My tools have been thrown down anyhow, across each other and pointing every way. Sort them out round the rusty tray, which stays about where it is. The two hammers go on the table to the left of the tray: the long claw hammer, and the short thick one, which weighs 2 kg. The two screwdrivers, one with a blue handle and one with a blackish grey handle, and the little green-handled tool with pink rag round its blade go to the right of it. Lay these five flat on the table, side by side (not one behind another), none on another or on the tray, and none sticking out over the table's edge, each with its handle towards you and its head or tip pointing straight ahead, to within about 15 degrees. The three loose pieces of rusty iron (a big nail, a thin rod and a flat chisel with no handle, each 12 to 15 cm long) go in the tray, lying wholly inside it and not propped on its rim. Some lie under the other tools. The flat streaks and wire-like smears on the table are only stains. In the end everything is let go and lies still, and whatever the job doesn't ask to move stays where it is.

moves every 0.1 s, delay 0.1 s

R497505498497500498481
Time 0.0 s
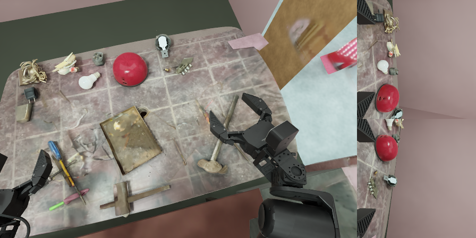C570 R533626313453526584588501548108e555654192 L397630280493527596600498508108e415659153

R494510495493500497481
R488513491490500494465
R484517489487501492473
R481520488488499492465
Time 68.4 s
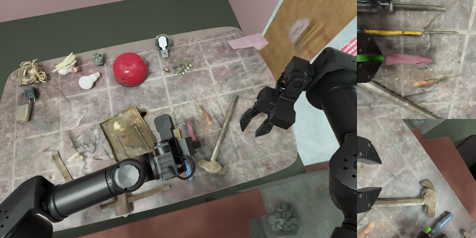C570 R565664298487594470408500540042e579586250 L517679289534591526590461521010e417617228

L501513498
L501511497
L501510497
L501507498
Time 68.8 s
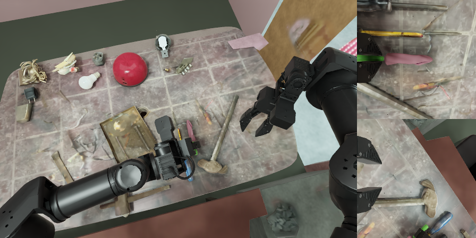C570 R565664298487594470408500540042e579586250 L517683289534591526590461521010e418619227

L501507498
L502508498
L501510497
L501506498499500500514
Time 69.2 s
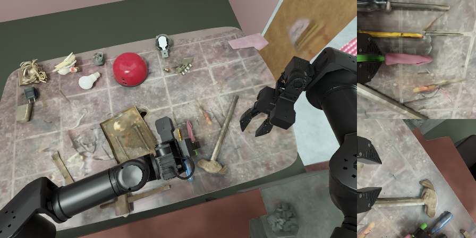C570 R565664298487594470408500540042e579586250 L517685289533591526590461521010e418619227

L501503498499500500510
L501501498500500500507
L501501498
L501502498
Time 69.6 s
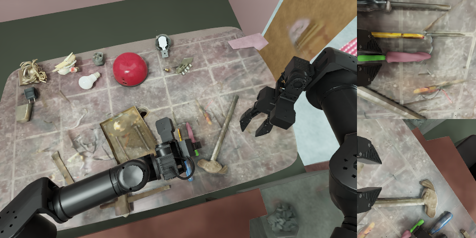C570 R565664298487594470408500540042e579586250 L517686289533591526590461521019e419620227

L500502498
hold
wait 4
L497491498
L493482495
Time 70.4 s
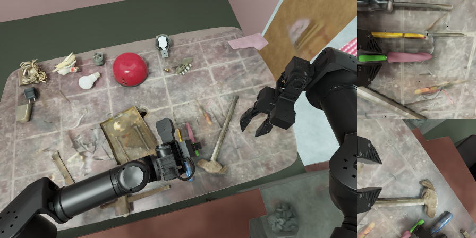C570 R565664298487594470408500540042e579586250 L517686288533591525590461522019e418620227

L488469493500500500520
L482462492500499500520
L475472494500498500523
L470485495499498501514
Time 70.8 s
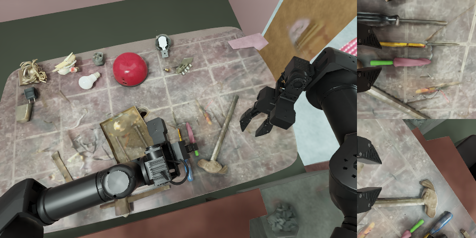C570 R565664298487594470408500540042e579586250 L510676284532592525590463523036e410618227

L468493495498497502508
L468494497499497502500
L467496497498497502500
L465497497498497502500
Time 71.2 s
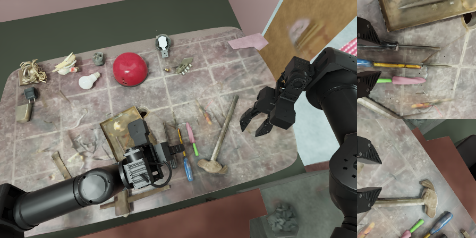C570 R565664298487594470408500540042e579586250 L496674282527593523590467528046e400617224

L479496499
L479497498499498501500
L472498496498498502500e480489495
L464498498498497503500e476487493
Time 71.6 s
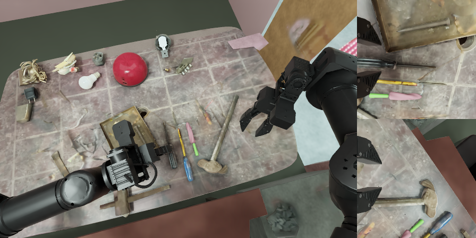C570 R565664298487594470408500540042e579586250 L485674280524595522590470532046e392616221

L479497500
L480499498499498501500
L471499496498497502500
L463499497498497502500e477487490
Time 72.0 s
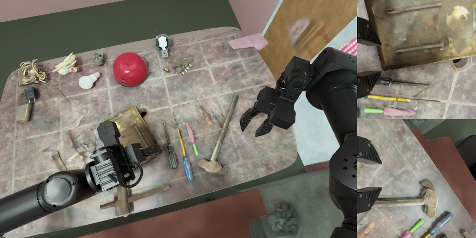C570 R565664298487594470408500540042e579586250 L473674279520596520589473536046e384613218

L480497499e485486496
L478497499499498502500
L472499496498498502500
L464499497498497503500
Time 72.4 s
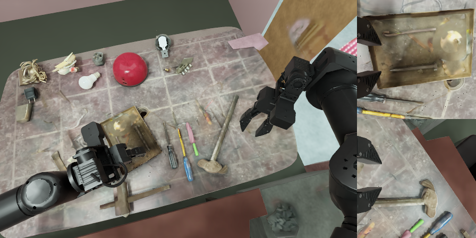C570 R565664298487594470408500540042e579586250 L462674278518597518588477540046e377609215

L479497499
L480497499499498501500
L472498497498498501500e485486490
L463498498498497502500e482484488
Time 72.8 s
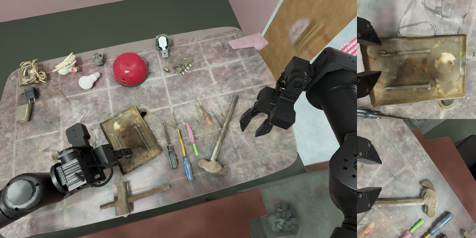C570 R565664298487594470408500540042e579586250 L450674276514598515588480544046e372607210

L478497500
L479499498499498502500
L471499496498498502500
L463499497497497502500
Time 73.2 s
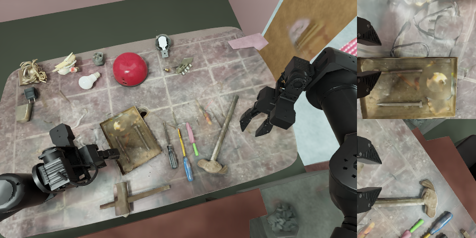C570 R565664298487594470408500540042e579586250 L439674275511598513586484548046e366603206

L478498500
L478498500499498502500
L471498497498498502500
L463499498498497502500
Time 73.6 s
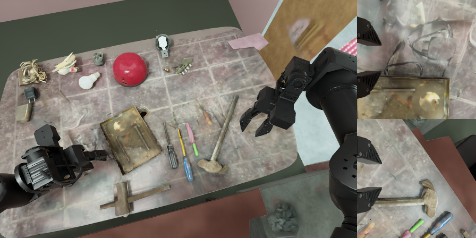C570 R565664298487594470408500540042e579586250 L427674273508599510585488551046e362601201

L478498500
L478498499498498501500
L471498497497497502500
L461499499498496503500
